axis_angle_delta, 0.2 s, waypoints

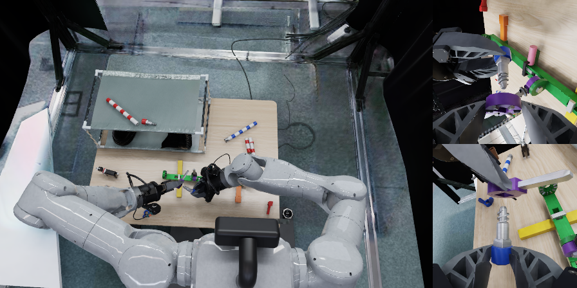R 270 148 118, -16 75 -64, 92 -12 -38, 20. L 291 213 146, 45 -77 -46, 1 52 -86, 34. Camera -23 53 1304, 38 2 -92, 5 -100 0

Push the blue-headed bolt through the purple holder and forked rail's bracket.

right rotation: 0.67 0.69 0.27 0.1; gripper: 0.8
left position: -0.2 -0.6 -0.3; rotation: -0.67 0.37 0.65 2.3; gripper: 2.1
